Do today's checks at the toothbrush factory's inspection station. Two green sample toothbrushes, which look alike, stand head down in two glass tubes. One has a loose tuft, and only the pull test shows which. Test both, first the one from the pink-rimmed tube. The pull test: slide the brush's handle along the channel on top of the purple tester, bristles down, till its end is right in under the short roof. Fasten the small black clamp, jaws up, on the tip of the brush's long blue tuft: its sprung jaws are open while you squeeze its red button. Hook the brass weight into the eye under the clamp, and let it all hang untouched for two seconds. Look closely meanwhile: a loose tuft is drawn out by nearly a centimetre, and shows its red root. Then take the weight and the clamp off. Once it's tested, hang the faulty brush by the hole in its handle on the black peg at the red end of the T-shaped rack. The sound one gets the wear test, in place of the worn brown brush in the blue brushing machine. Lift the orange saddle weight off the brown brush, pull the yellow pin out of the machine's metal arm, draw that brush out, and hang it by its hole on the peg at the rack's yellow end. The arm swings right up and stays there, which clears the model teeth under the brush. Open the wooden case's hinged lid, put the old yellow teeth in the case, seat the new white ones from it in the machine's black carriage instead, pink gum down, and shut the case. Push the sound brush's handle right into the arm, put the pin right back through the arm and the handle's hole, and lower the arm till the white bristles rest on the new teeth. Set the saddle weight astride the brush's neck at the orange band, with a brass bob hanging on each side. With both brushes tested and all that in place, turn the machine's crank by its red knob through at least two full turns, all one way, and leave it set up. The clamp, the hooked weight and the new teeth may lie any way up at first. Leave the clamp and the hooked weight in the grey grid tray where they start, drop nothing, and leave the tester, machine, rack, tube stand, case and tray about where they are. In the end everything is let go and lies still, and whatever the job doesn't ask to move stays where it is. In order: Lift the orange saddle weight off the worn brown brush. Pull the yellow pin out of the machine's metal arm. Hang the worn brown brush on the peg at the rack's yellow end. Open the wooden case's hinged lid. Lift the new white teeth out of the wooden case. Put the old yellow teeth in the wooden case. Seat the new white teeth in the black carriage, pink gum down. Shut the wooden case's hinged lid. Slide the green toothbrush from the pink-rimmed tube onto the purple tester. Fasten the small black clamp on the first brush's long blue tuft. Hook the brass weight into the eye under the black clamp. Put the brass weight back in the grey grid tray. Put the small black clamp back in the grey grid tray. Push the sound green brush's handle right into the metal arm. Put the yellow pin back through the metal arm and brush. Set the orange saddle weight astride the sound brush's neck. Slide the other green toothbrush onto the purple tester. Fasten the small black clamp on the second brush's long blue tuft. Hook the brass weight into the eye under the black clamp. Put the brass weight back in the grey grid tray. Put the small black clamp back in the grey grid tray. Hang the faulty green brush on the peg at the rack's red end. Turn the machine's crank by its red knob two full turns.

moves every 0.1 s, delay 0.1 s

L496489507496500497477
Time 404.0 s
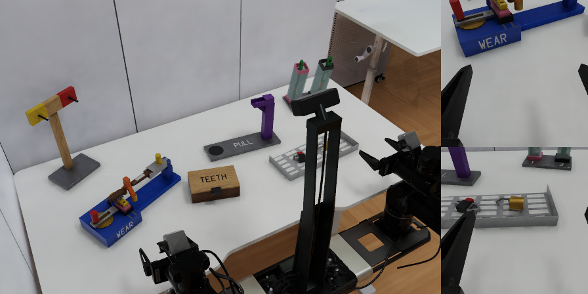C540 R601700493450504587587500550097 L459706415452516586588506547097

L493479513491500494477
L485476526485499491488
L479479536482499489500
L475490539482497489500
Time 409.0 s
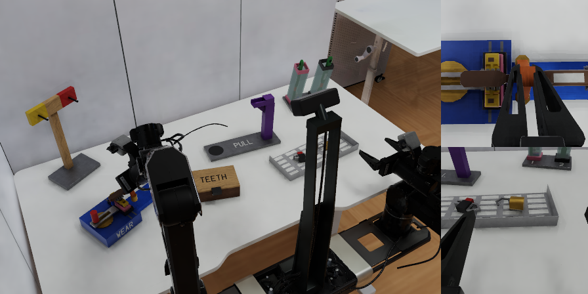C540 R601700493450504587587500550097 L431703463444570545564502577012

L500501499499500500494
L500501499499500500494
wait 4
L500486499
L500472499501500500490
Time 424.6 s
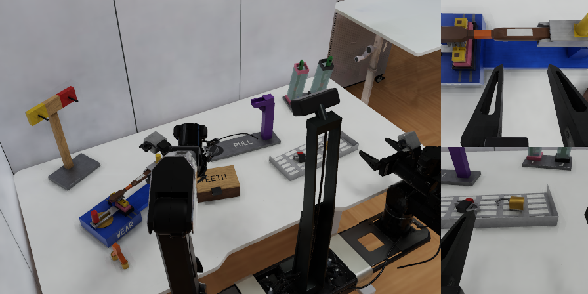C540 R601700493450504587587500550097 L451697465437558552563499577041

L510502517505501507500
L508498517506501508500
L510499518505502508500
L507500513504501507500
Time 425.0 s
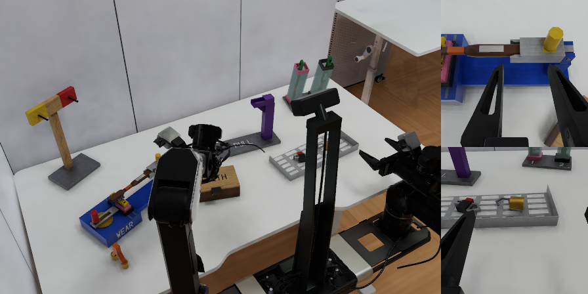C540 R601700493450504587587500550097 L454696471433548556564498577041

L506501511503501505500
L504501509502500504500
L504500508502500504500
L504500508502501504500
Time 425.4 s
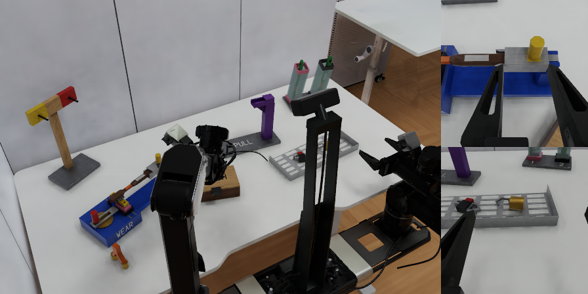C540 R601700493450504587587500550097 L456695475430540559564499577041

L504500507502501503500
L503500507502500503500
L502500505501500503500
L501501503
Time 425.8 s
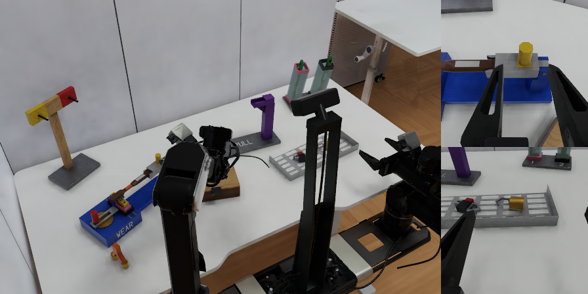C540 R601700493450504587587500550097 L457695478428535560564498577041

hold
hold
hold
hold
L495506504
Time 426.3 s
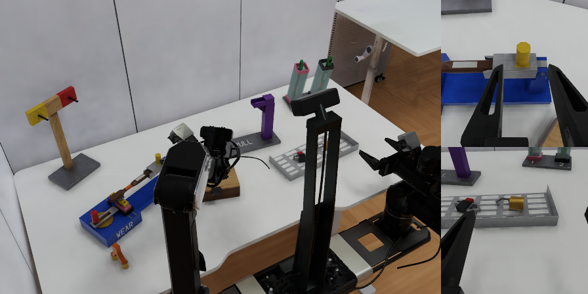C540 R601700493450504587587500550097 L457695478428535560564499577041

L490512507
L490514505
L490512505
L491509506
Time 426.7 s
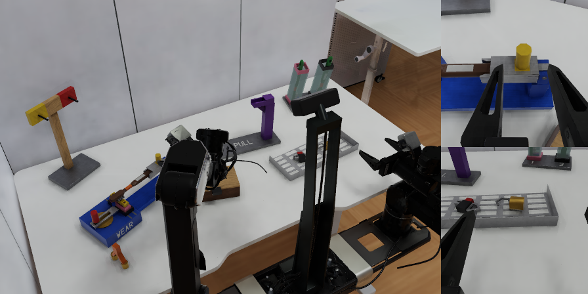C540 R601700493450504587587500550097 L455698481429534561565499576041

L491508505
L493506503
L494505503
L494503504501500500500
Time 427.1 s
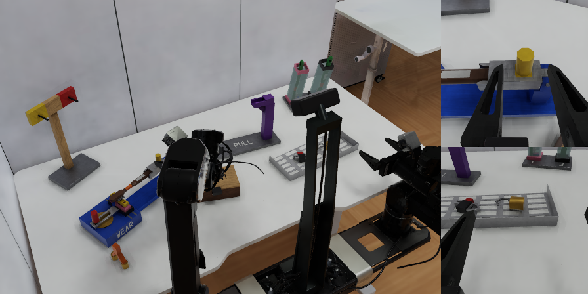C540 R601700493450504587587500550097 L452700482428534561564499576041

L493503505
L493504505
L494504504
L496502502
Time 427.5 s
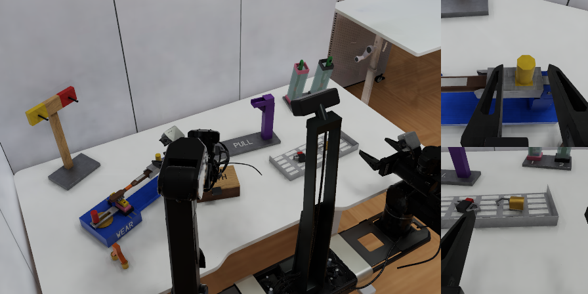C540 R601700493450504587587500550097 L450701484428534561565499576041

L498501501
L499500500500499500465
L499500500500499500465
L499500501500500500479
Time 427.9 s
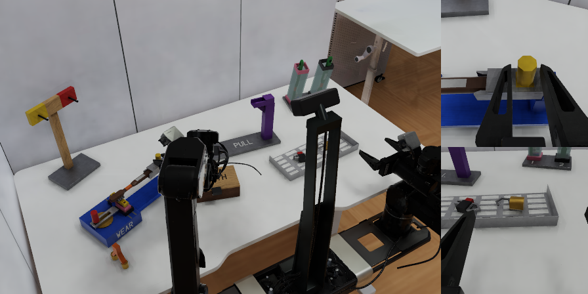C540 R601700493450504587587500550097 L450702484428534561564499577014

L499499501500500500493
L499499500500500500493
L499499500500500500493
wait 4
L500490500
L500481500
L501474500502500499490
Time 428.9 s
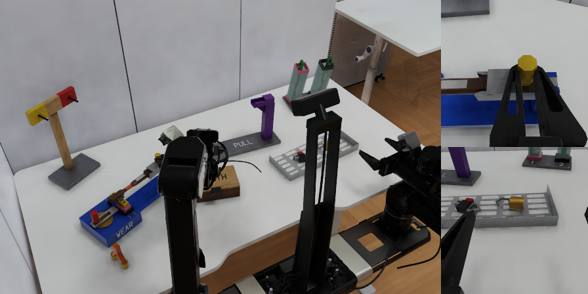C540 R601700493450504587587500550097 L450701484428535560564501576014

L502472500503500499490
L501482500
L501491500
L501498499
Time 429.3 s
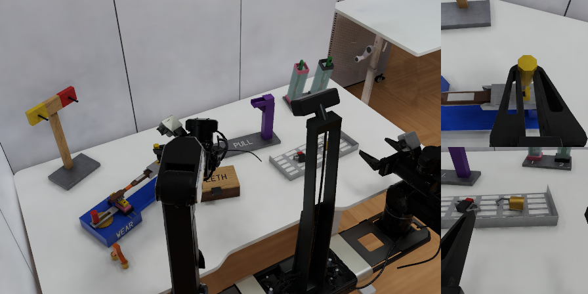C540 R601700493450504587587500550097 L450693484428534561564499577014

hold
hold
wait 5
L504499495496500496490
L507499491493501492490
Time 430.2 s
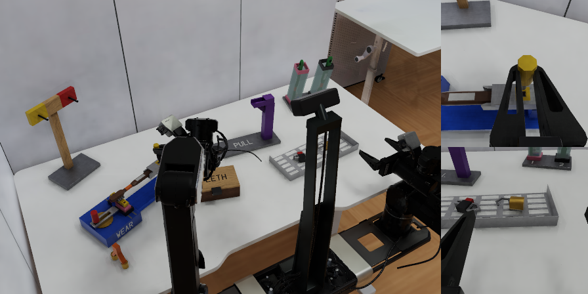C540 R601700493450504587587500550097 L450694483429537559564500577014

L510494489490502489490
L511493486489502487490
L511494486488501487490
L510498485487501487490
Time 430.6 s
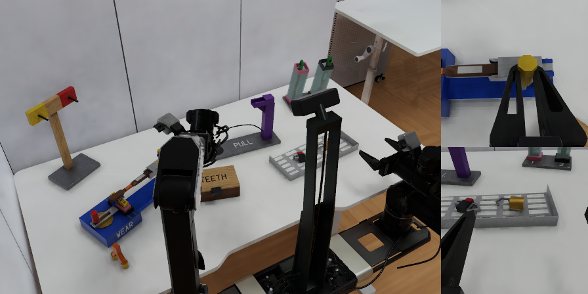C540 R601700493450504587587500550097 L454693477438559553565500576014

L510501486487501486490
L510503486486501486490
L509505486486501487490
L509508486486501487490
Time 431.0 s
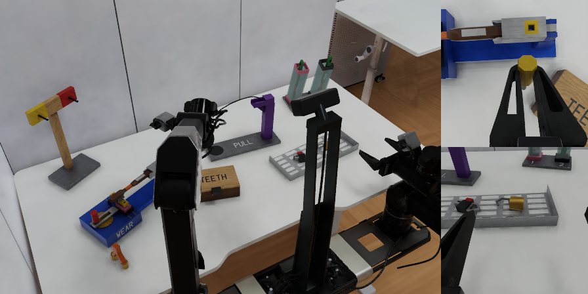C540 R601700493450504587587500550097 L460694471454578542568501574014

L510510486486500486490
L509511486486500486490
L509514486486501487490
L509516486486501487490
